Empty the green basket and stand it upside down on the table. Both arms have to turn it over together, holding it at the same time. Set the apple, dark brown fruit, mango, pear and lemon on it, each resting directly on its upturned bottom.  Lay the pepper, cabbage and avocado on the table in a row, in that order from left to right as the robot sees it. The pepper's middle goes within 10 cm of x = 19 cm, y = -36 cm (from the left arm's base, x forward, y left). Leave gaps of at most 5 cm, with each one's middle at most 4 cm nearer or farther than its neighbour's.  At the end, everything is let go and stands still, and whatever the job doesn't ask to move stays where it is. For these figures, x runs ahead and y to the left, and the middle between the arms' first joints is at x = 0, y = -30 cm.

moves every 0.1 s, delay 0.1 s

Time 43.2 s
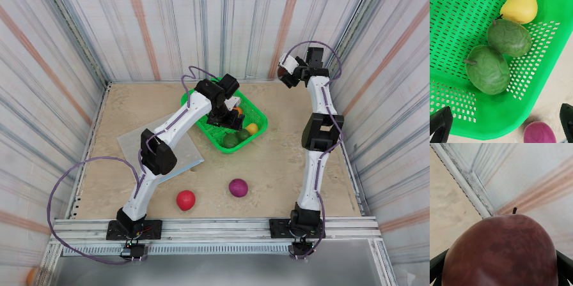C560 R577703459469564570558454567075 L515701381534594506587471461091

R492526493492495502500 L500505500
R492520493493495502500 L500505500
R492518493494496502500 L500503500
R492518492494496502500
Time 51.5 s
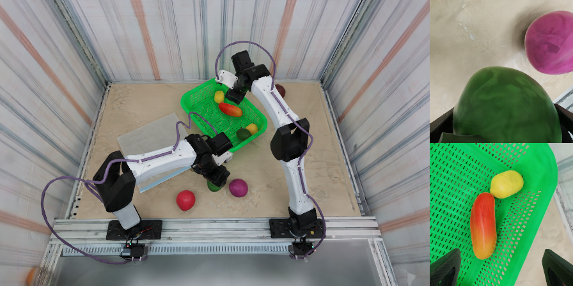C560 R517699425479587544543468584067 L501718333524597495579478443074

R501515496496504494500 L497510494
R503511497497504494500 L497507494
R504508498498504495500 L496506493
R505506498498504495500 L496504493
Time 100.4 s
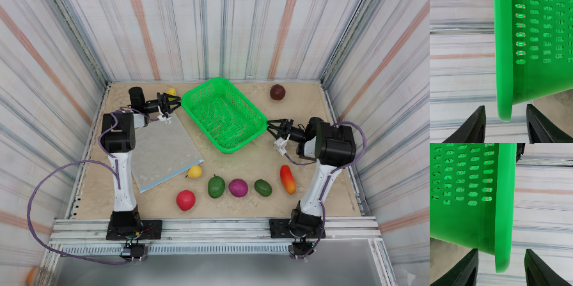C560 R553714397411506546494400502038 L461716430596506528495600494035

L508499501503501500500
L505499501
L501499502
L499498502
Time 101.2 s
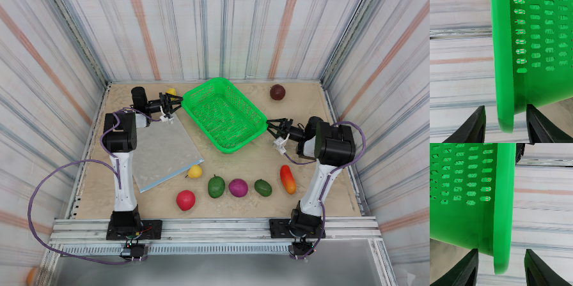C560 R552714397411506545494400502038 L464715429596506527495600497035

hold
hold
hold
R500500500500500500462 L499501501499499500465
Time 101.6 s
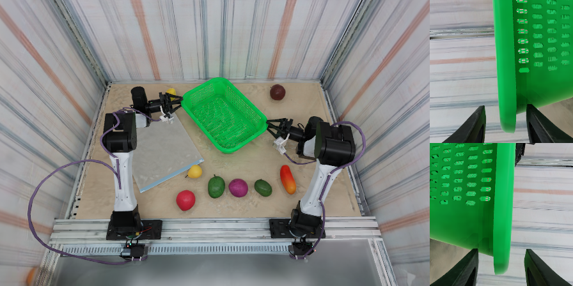C560 R552714397411506545494400502038 L464715429596505527495600497035

R500500500500500500462 L500501500499499500465
R500500500500500500485 L500501500500500501486
R500500500500500500490 L500501500500500501488
R500500500500500500490 L500501499500500501488
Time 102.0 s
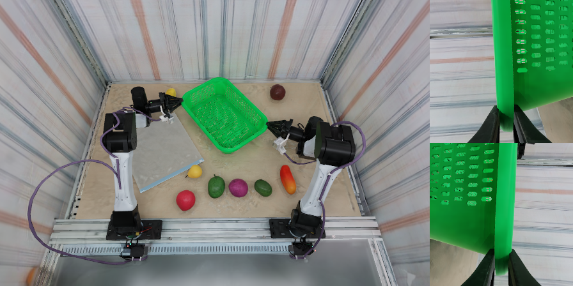C560 R552714397411506546494400503012 L464715430596505527495600497012

R500500500500500500490 L500501499500500501488
hold
hold
hold
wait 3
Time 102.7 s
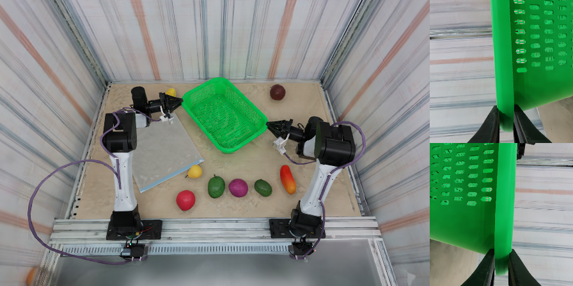C560 R552714397411506546494400502012 L464715430596506527495600497012

hold
hold
hold
R500478500494500501490 L500484500493500500490
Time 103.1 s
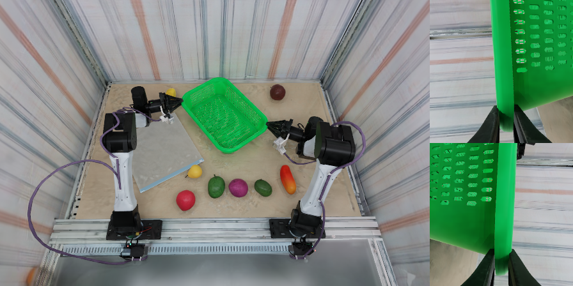C560 R552714397411506545494400502012 L464715429596506527494600497012

R500458500487500501490 L501468500487500500490
R501442499480500502490 L501460499480500501490
R501437498477500502490 L501456499477500501490
R502441498477501502490 L502457498477500501490
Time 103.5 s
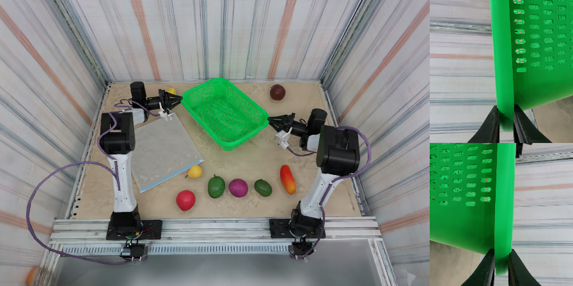C560 R553702398411512544497402520011 L464708429596512526494598479012

R503446496477501502490 L503462496476500501490
R504450494475502502490 L504467494475500501490
R504451492475502503490 L505466493475500500490
R505451491476502504490 L506465492475500500490
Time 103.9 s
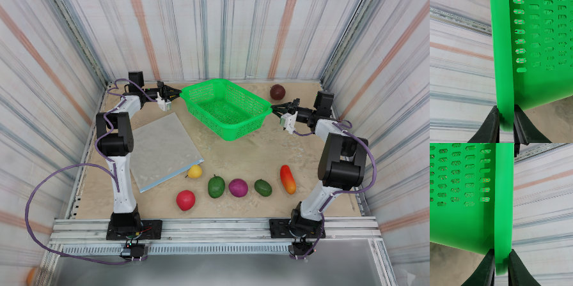C560 R553687400411520541500410544011 L464700428596519522492589455012

R505452489476503504490 L508465491475500499490
R505455488475503505490 L509467491475499498490
R507459488473505506490 L511473490473499497490
R509465489471506507490 L512479490470498497490
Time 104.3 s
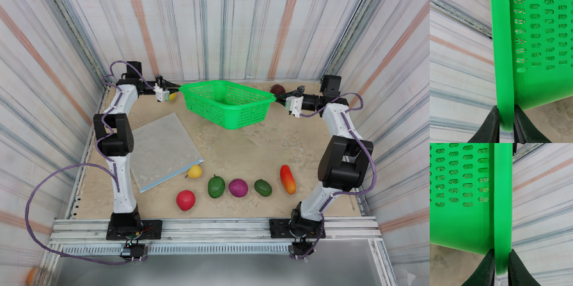C560 R554674401411525539503419559011 L464692426595523519492580440012

R509469491471506509490 L512480491470497497490
R509475494470507510490 L512485492469497497490
R510481495469507510491 L512490492468496497490
R510484496469508510491 L512492493468496497490
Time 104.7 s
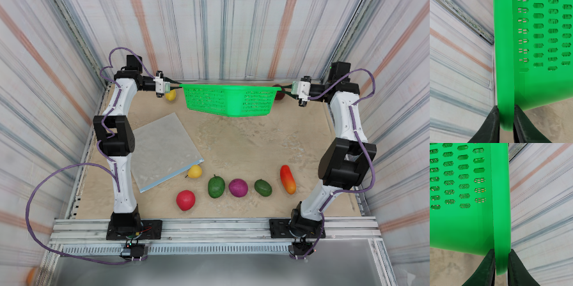C560 R556662401412529538512437577010 L467684422595528515495561421012

R511486496468508510491 L513495493468496496490
R511490496468509510491 L513497493468495496490
R511493496468509510491 L513498494468494496490
R510497495468509511491 L512499494468494497490
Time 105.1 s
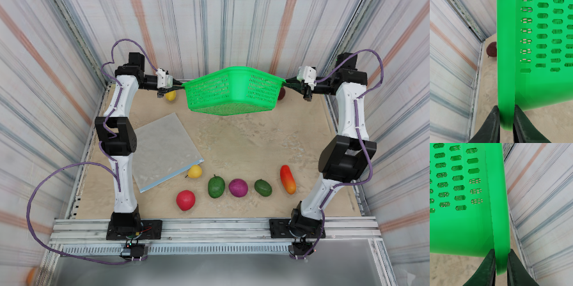C560 R559658402414533538523458588010 L470683419594531511498539408012

R510498495469509511492 L511498495469493497490
R510500496470510512492 L511498495470493497490
R511502497470510512492 L512501494470493496490
R512504498471510513492 L512503493470493496490
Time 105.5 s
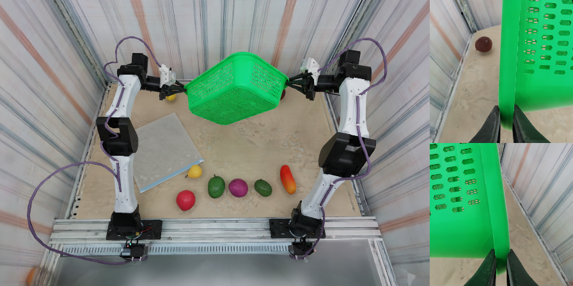C560 R561659403415538537533484593009 L471684416593535509505514401011

R513505500472511513492 L514505491470494495490
R513508500473511514492 L514505490471493495490
R513509500474511515492 L513503490472493495490
R512512500475511516492 L511501491473492495490
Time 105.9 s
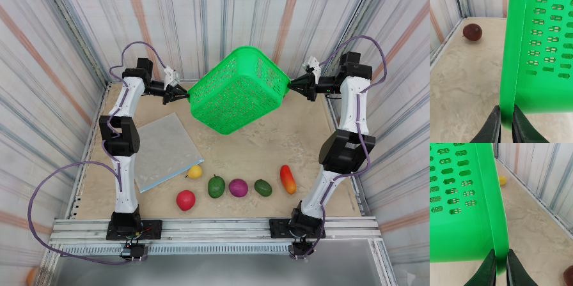C560 R565664404417543536544510589009 L475691412593537504509486401010

R512515500475511517493 L510498494474491496490
R511521500475511517493 L508499495474490496490
R511524502476511517493 L508501497475490497490
R511528504477511516493 L509504497475491497490
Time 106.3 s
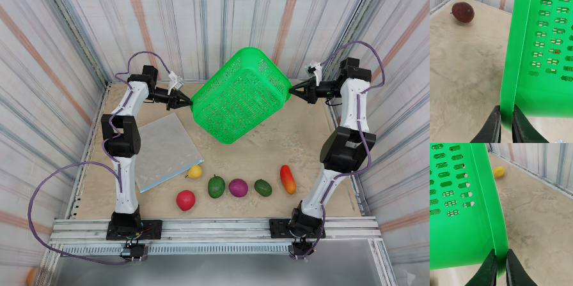C560 R567673404417545534552536578008 L476697409592539500517461410010

R513530505478511516493 L510505497476491497490
R514534506478511515493 L512508497476492496491
R514538506478511515493 L512511497475492496491
R511526504484509513493 L511502501483494495491
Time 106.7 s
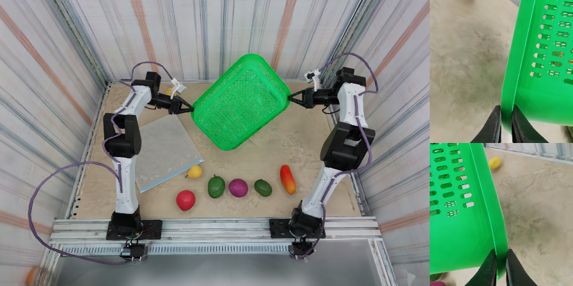C560 R570685405417545531554556563008 L477704406591542498525441423010

R511527504484508512493 L511505502483494495491
R511531503483508512493 L512511502482495494491
R510529503484507512493 L512512502483496494491
R510535501482508512493 L512518502481496494491
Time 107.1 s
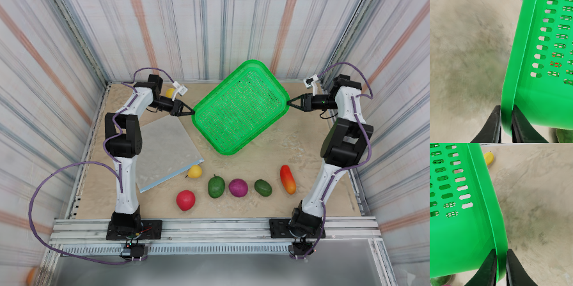C560 R571694406416545529554567551008 L478708405590544496530432434010

R510538500480508512493 L512522501479496495491
R509532499482508511493 L512518502481496495491
R509534499480508512493 L512519501479496495491
R509535499479508512493 L511519502479496496491
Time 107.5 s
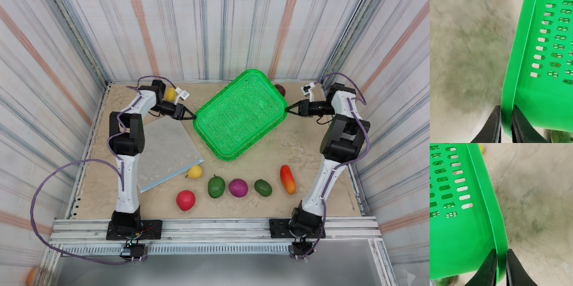C560 R572706407415546525553576538008 L479716404589544492533423446010

R508531499481508512493 L511515503481496496491
R508532499481507512493 L511518503480496497491
R507529500482507511493 L511517504481496497491
R507526500483506510493 L511517504482497497491
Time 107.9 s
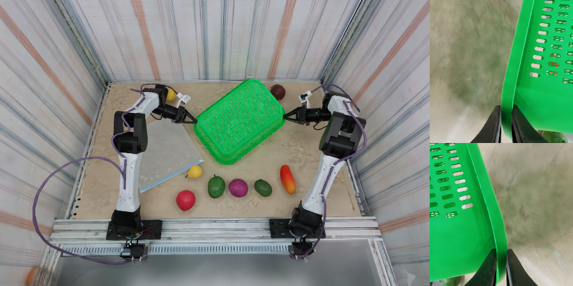C560 R573719407413545521549585521009 L479723404589544487537415461010

R506516499487506509493 L510512503486497497491
R506512499489505508493 L510510502487498497491
R506509499491505507493 L510508502489498497491
R506509499490504507493 L510508503489498497491
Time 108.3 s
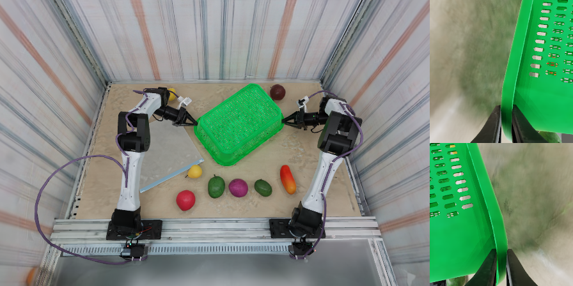C560 R574726407412544518547588511009 L480727404588544483539413471009

R506509498490504507493 L510509501489498497491
R506507498491504507493 L510507502490498497491
R505505497492504507493 L509507502491498497491
R505504498493504506493 L509506502491498497491
